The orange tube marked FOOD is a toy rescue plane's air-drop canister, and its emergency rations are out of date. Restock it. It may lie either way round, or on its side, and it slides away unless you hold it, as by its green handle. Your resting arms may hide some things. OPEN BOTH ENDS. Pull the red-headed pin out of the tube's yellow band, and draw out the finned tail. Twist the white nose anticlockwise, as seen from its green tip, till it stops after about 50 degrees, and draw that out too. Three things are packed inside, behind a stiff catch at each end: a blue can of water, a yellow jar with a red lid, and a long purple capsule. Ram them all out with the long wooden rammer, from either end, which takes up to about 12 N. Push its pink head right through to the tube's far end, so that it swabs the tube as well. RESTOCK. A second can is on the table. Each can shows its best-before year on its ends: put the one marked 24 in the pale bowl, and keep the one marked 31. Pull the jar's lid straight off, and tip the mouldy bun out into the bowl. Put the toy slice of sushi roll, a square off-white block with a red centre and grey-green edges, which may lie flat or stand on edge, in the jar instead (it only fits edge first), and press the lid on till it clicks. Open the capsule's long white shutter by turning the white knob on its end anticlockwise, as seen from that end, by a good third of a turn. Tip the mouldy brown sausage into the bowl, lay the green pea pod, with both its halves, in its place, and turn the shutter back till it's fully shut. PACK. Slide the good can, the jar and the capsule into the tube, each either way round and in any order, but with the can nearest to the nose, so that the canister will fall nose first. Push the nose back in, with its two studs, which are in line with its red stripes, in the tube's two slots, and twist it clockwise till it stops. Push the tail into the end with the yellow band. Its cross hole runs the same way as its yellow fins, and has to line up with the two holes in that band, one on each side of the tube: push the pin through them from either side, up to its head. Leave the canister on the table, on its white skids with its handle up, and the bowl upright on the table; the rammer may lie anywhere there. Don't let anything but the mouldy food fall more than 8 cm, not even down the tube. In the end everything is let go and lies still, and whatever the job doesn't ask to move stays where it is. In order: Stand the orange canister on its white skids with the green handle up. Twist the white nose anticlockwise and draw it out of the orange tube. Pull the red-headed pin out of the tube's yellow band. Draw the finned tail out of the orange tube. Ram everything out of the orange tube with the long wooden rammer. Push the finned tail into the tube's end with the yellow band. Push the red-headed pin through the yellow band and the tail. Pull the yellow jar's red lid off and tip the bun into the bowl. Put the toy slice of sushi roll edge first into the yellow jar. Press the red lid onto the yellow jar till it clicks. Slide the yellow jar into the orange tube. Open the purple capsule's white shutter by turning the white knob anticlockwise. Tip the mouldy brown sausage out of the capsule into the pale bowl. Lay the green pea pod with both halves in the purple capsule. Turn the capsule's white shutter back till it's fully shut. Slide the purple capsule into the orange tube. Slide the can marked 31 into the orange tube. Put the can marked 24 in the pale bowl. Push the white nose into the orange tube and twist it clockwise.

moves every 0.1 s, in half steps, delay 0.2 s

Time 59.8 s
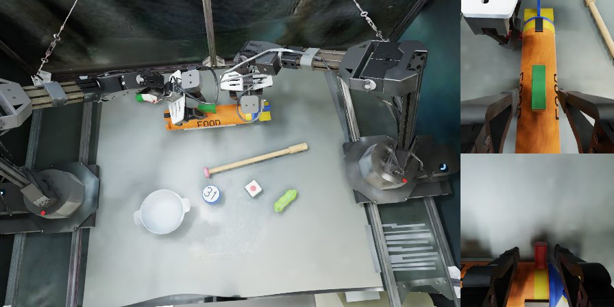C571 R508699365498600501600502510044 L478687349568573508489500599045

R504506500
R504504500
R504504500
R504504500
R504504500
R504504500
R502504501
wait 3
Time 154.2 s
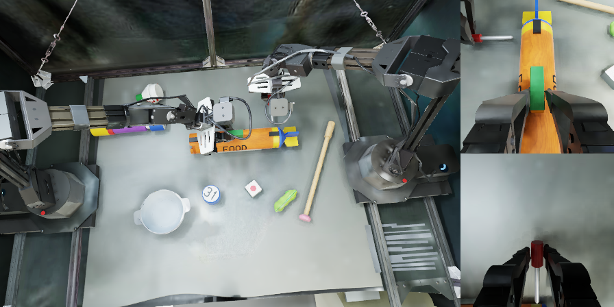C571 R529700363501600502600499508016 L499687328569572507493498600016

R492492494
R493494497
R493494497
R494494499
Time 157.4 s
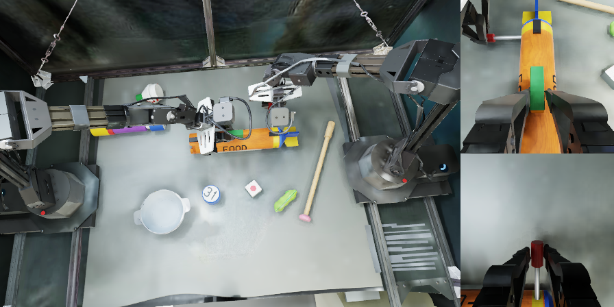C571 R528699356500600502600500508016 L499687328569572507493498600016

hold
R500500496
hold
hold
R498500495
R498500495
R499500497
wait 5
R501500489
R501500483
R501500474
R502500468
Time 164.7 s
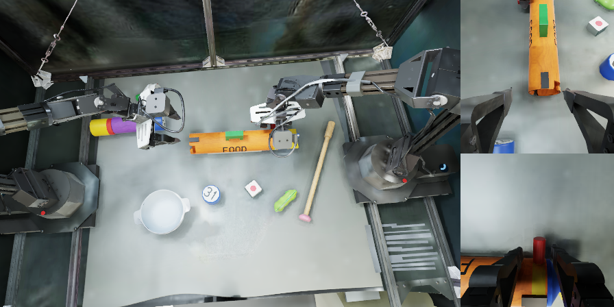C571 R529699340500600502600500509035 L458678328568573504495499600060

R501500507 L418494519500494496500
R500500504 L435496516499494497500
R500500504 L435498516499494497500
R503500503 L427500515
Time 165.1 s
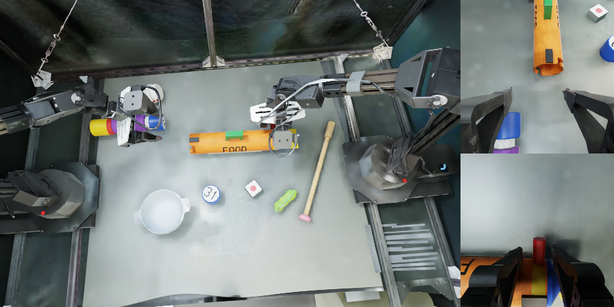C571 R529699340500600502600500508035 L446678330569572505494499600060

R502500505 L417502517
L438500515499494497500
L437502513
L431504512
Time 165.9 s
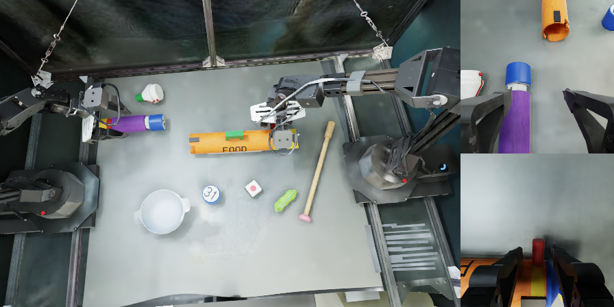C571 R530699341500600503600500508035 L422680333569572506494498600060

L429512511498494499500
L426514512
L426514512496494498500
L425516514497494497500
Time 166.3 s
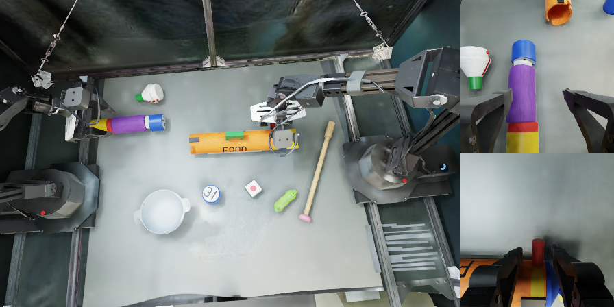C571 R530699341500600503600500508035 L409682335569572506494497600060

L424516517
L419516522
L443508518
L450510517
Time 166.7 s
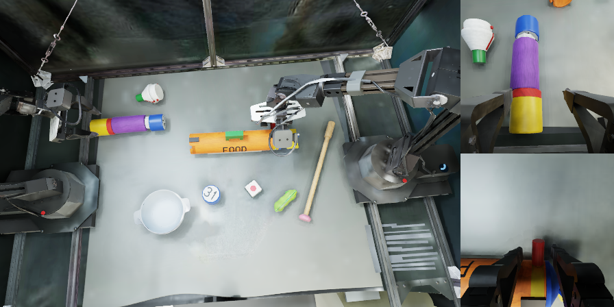C571 R530699341500600503600500508035 L396686336570572506493499600060

L456514515
L454516514501494498500
L459512512501494498500
L466510511
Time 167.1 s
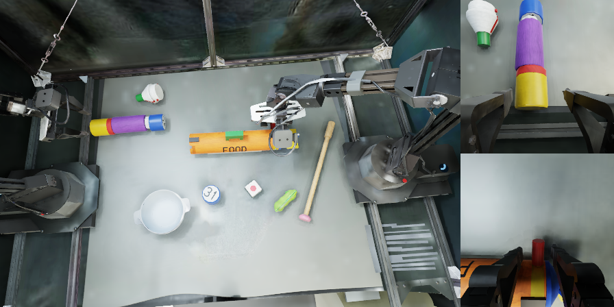C571 R530699341500600503600500508035 L388689337570571506492500600060

L473508512
L480508510
L480508510
L480508510
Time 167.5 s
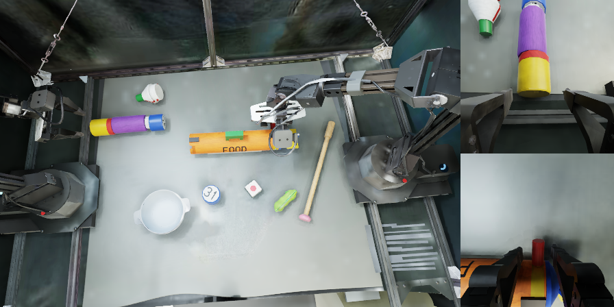C571 R530699341500600503600500508035 L385691338570571505492500600060

L480510510
L484506510
L489504510
L491502509
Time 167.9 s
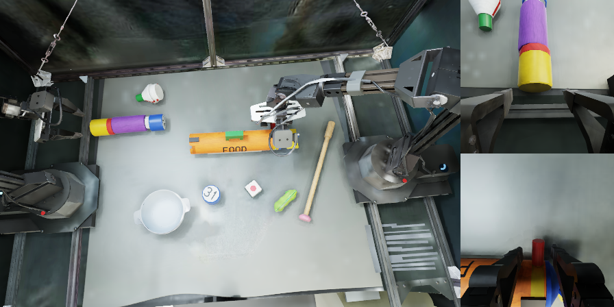C571 R530699341500600503600500508035 L383693338570571505492500600060

L493500510
L494498508
L494498508
L494498508
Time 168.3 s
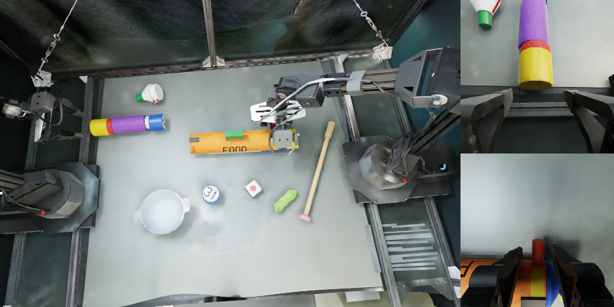C571 R530699341500600503600500508035 L383694339570571506492500600060

L494496508
L494496508
L494496508
L494496508
L494496508
L495498506
L495498506
L496498505
L496498505
L496498505
L502504505501496498500
L508512506
L520522505
L529526498
L531526495
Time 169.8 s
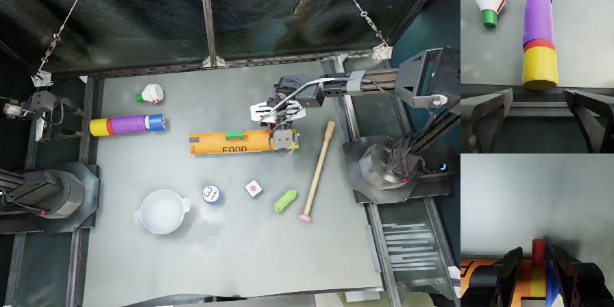C571 R530699341500600503600500508035 L384695340570571508490499599060

L522518495
L517516497
L515514496
L518514495
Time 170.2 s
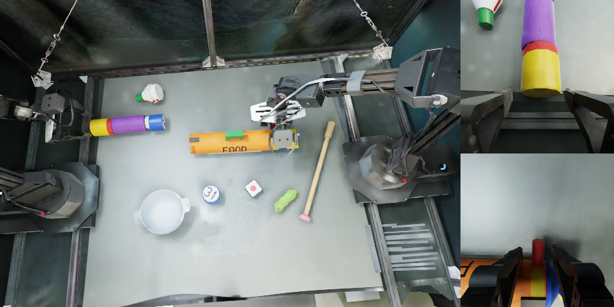C571 R530699341500600503600500508035 L387699340570571508490499599060

L518514495
L516514494
L513512495
L513510495
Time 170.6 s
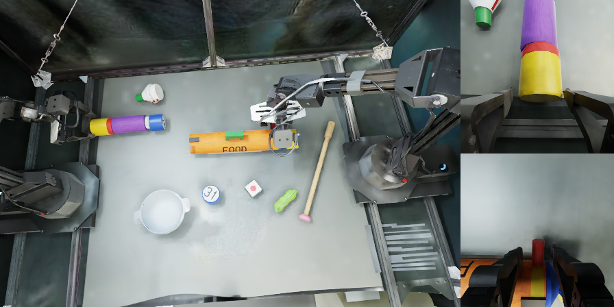C571 R530699341500600503600500508035 L390701341570571508490499599060

L510508493
L507504494
L505502494
L505502494
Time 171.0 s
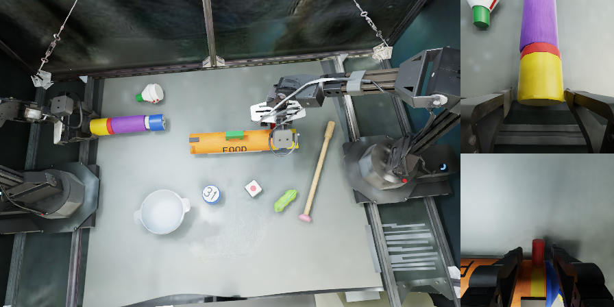C571 R530699341500600503600500508035 L391702341570571508490499599060

L505502494
L505502494
L503502493
L503500493
L503500495
L503500495
L503500495
L503500495
L503500495
L503500495
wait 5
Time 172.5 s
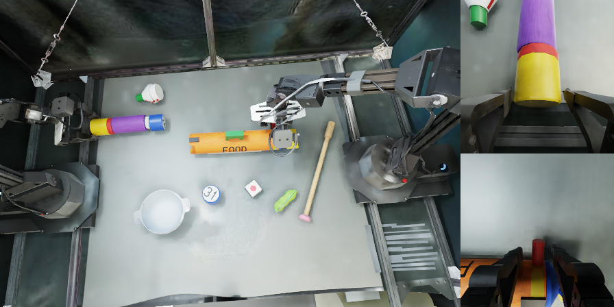C571 R530699341500600503600500508035 L391702340570571508490500599060

R498498499500500500527 L500500500498500499475
R498500499500500500527 L500500500498500499475
R500500500500500500515 L499500502498500499484
L500502500498500499484
L499500502500500500484
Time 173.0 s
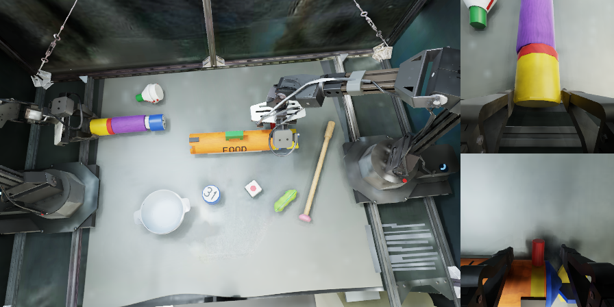C571 R530699341500600503600500508061 L391702340570571507490500600052

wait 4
L501496503
L499490502
L498474508
L497462516503500503490
L496450538511502510490
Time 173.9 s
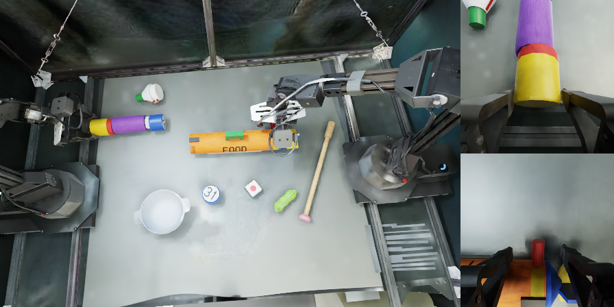C571 R530699341500600503600500508061 L391700339571571506490501599052

L495442553517502515490
L496458542514502513490
L501460549516500512490
L503456565520498514490
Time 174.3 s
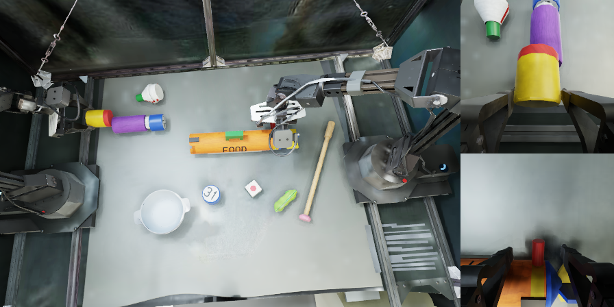C571 R530699341500600503600500508061 L391692345566574510491495599052

L505448575526498516490
L512442578528498515490
L516440576527498513490
L521438574528498511490
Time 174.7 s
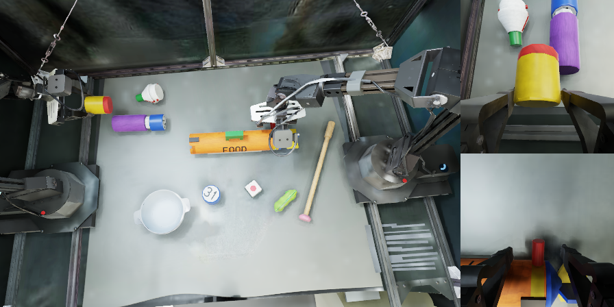C571 R530699341500600503600500508061 L392685355560578519492483598052

L515448558523496508490
L521444554522496506490
L527436556522496504490
L534428560527496504490
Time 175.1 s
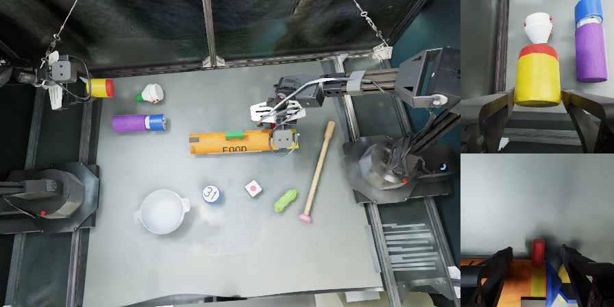C571 R530699341500600503600500508061 L397676364556578529492470595052

L526440548523496502490
L531438543522496499490
L535430543521494497490
L543420544523496498490
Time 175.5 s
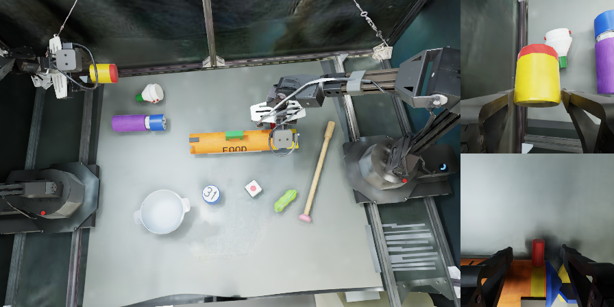C571 R530699341500600503600500508061 L402668370555575537492461592052

L533434538521496499490
L538432533520496496490
L544426529521496492490
L553416529524496491490
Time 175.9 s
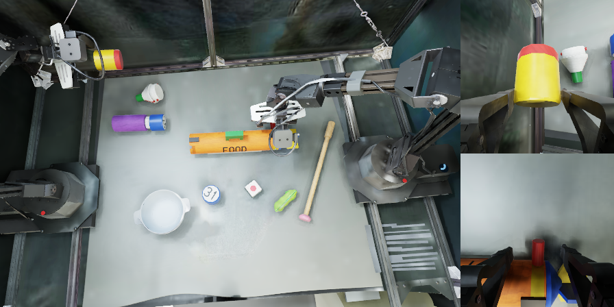C571 R530699341500600503600500508061 L409659374555571544490453588052

L542428524521496492490
L542428519518496489490
L547426517517496486490
L557416515520496485490
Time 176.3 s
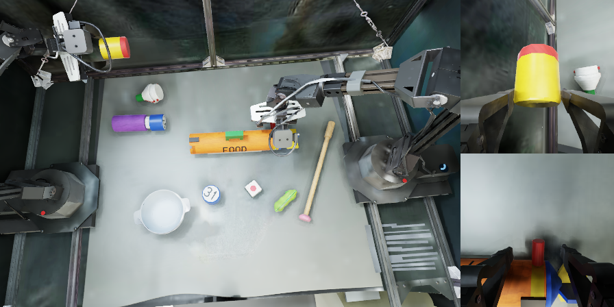C571 R530699341500600503600500508061 L417650376557565550488446583052

L549428514517498488490
L547428508516498485490
L551426504515498483490
L559418501516496481490
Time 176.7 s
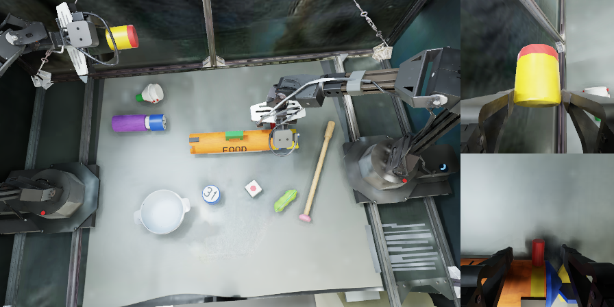C571 R530699341500600503600500508061 L425641376561557554484442580052

L551430499514498484490
R500496500 L551430495513498482490
R500494500 L553428491512498479490
R500492500 L561424487511500476490
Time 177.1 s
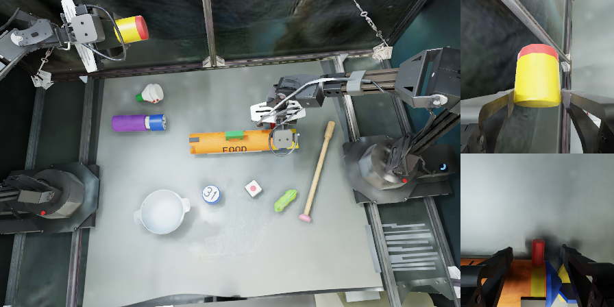C571 R530699341500600503600500508061 L435633374566550556479440577052

R497490501 L552434489511500481490
R496480500 L552440482507500479490
R496470500 L555438477506500477490
R496462500 L564434470506500474490
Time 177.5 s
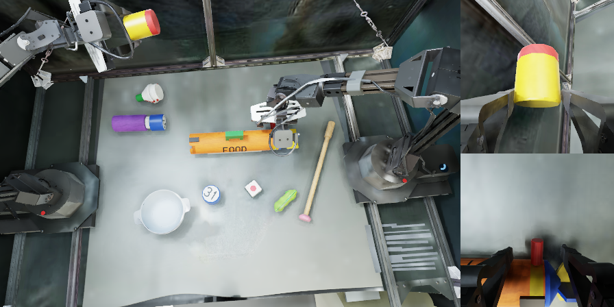C571 R530699341501600502600499508061 L444626370571542557474441576052

R497468501 L552440478506500478490
R495466497502502505500 L550448473503502479490
R495462496501506507500 L553452467499502478490
R494456493500508509500 L563454459498504475490
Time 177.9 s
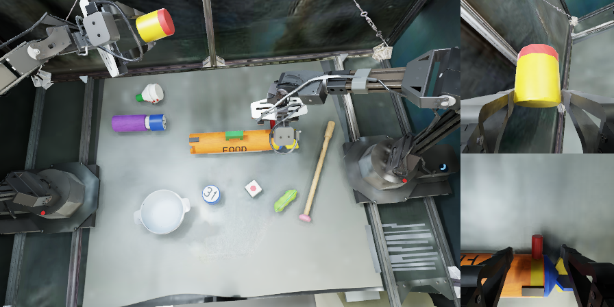C571 R530694341500600503600499508061 L454621364576535555470445578052

R494464493498506508500 L551458466500502480490
R492468490499508511500 L549468465498502481490
R490470489500512515500 L552478460494502480490
R491472487499514517500 L559482450492504479490
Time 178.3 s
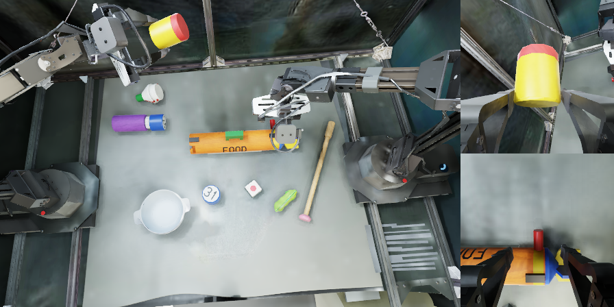C571 R529688340496600503600504504061 L464618356581528551466451581052

R496482485499510513500 L547490460494504484490
R496486480496512514500 L543500460494504489490
R494488475495516515500 L543508456490504489490
R492488474495518520500 L549514446488506488490
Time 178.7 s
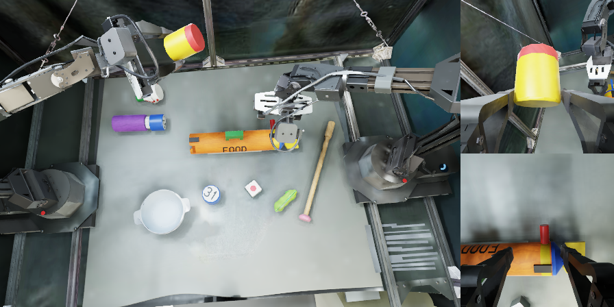C571 R528684338487599503599513496061 L472618348585524546465460585052

R495492478498514514500 L540508457492504490490
R496492476495514515500 L535514457491504491490
R493490472494516517500 L533520453490504493490
R492488470493518519500 L538526443488504492490
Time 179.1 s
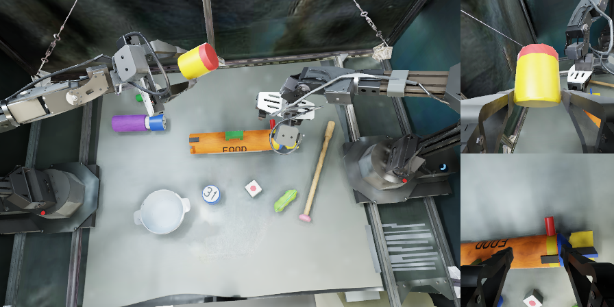C571 R527682335478597503596523486061 L479621338588523541467469589052

R492492474493512515500 L532518455492502494490
R491492472493512515500 L527522455492502494490
R492494470491516515500 L524528454489502495490
R488490464491516520500 L526538444488504497490
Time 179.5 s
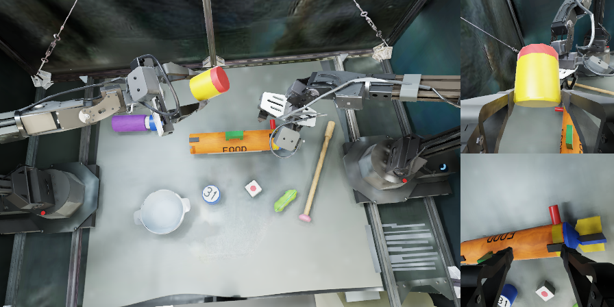C571 R525680332468595503592532476061 L485627328591524535470476592052

R492494470491512515500 L520526456492502498490
R492494470491514515500 L517530459492502498490
R492494465489516515500 L514538456490502498490
R488494459487516518500 L515546448491504500490
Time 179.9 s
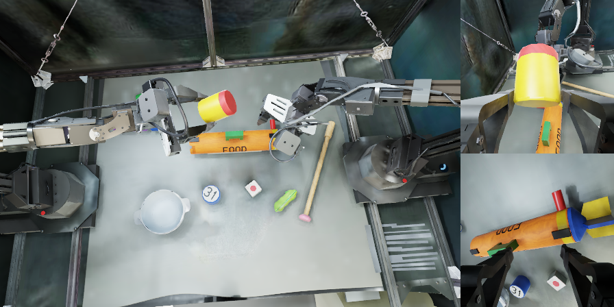C571 R523678327457590502584540465061 L489636318592527530473485595052

R491496467490510513500 L514532456496504500490
R491496467487512514500 L509534458496504500490
R489496462486514516500 L505540456493502501490
R487494457483516517500 L506548450495504502490
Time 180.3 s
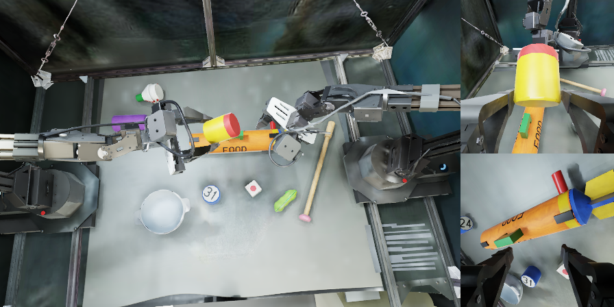C571 R521676322450587500578545457061 L490643310592530525477489597052

R490496464488512512500 L505536460496504500490
R490498464486512511500 L501536461496504500490
R489500462483514512500 L494544460497504503490
R485496456482514516500 L494550451496504505490
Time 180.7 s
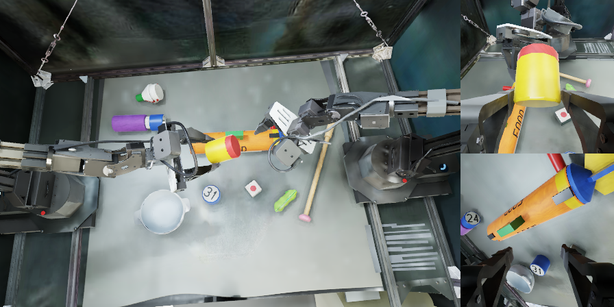C571 R519675316443582498570548447061 L490652301592534521480494598052

R488500464485510513500 L496536461
R488498464483510512500 L493538464498502504490
R487500461480514510500 L486546463497502505490
R484498453479516512500 L483554457496504505490
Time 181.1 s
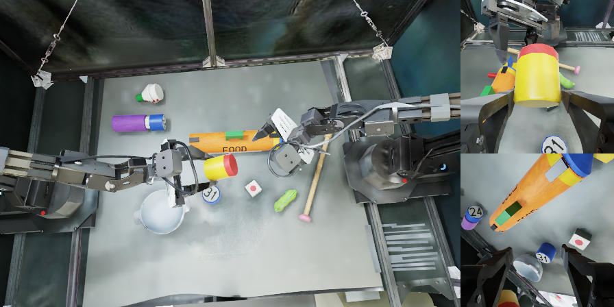C571 R517674310436577495562548439061 L488662293591539517483497598052

R488500464484510510500 L487540465497504503490
R488500464485510508500 L484540468498504504490
R486502463481512509500 L480546467500504504490
R483502455478512510500 L475554460499504506490
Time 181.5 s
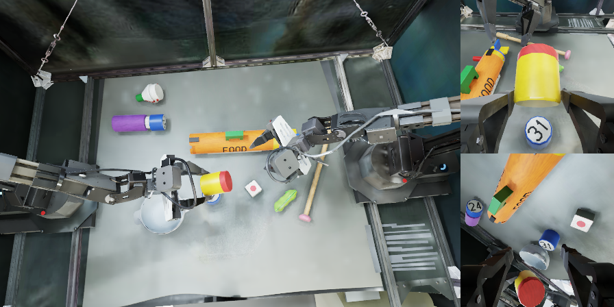C571 R514673304430571493553545429061 L484671286589544513485500599052

R486506463482510505500 L482540467
R484508459478514505500 L479540470500504504490
R477508450472518509500 L472546469499504506490
R481506456477514507500 L480536477
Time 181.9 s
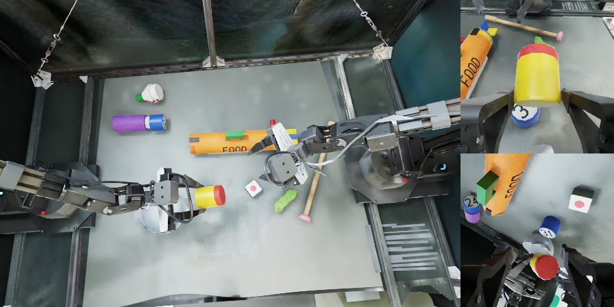C571 R511672298426566490546539420061 L480681279587549510488501599052

R480508453475516506500 L491516487
R474510451468522507500
R469510444465526508500 L503494503
R466508445467526509500 L505494503
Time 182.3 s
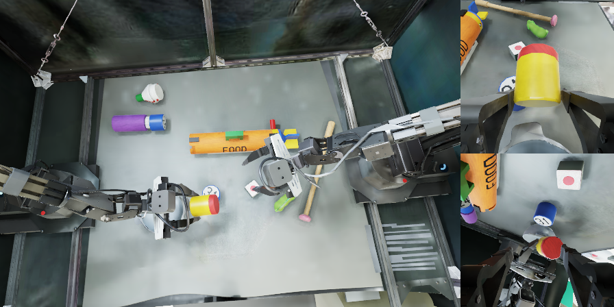C571 R507672289421560488534526410061 L476686276585552508489501599052

R473502463477518507500 L505494504
R473502472481516507500 L505494504
R473504478481516507500 L505494504
R472502476483514508500 L505492503
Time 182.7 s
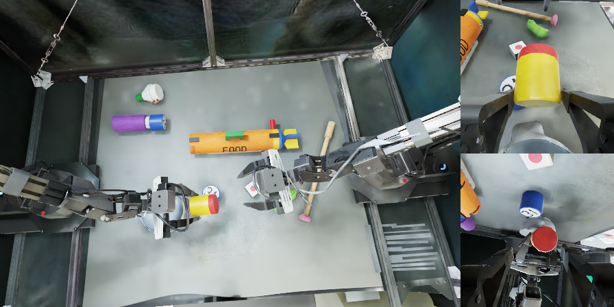C571 R503674282417555489521512403061 L476686276585552508489501599052

R478500481489508506500 L505492503
R482500483492506503500 L505492503
R482500487494506504500 L505492503
R483502485494506504500 L505492503
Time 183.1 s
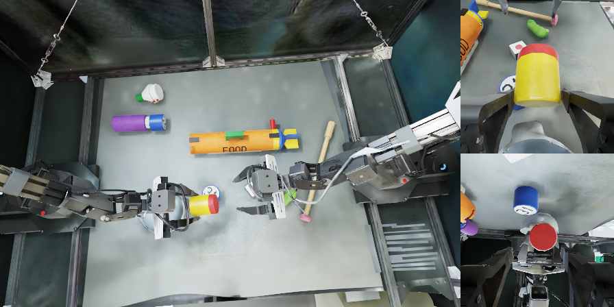C571 R499674280415553490514504401061 L476686276585552509489501599052

R480500486493506506500 L505492503
R482502487494504504500 L505492503
R483502490 L505492503
R489500490 L505494503
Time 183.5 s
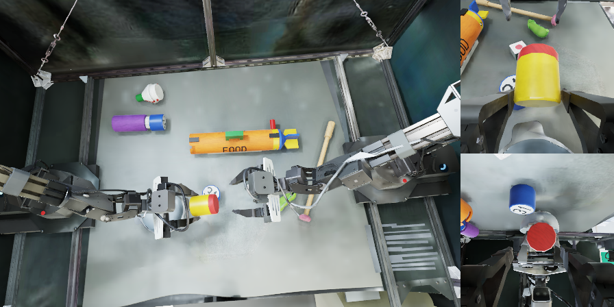C571 R497675278414551492510500400061 L476686276585552509489501599052

R493498492 L504496502
R494496493
R494496495
R494496493
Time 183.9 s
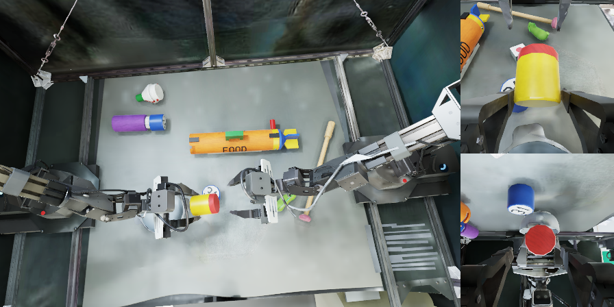C571 R496676278414551492510500400061 L477686276586551509489501599052

R496496494
R496496494
R496496494
R496496494
R496496494
R496496494
R496496494
R496496494
R488502492
R479508493498500504500
R472514494
R470514497
